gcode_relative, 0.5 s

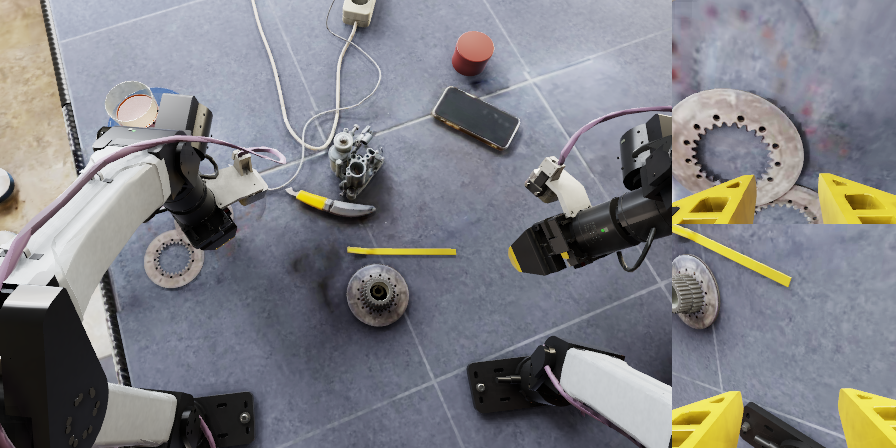R 170 -246 111, 0 47 -88, 25 -86 -45, 49. L 285 200 46, 1 -1 -100, -87 -50 0, 32. Camera 59 34 694, 30 -4 -95, -12 -99 0

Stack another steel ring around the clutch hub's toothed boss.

T1 G91 G1 X0.0 Y0.0 Z0.0 A0.0 B0.0 C0.0 S48.6
T2 G91 G1 X-0.3 Y0.2 Z-0.6 A0.0 B0.0 C0.0 S32.0
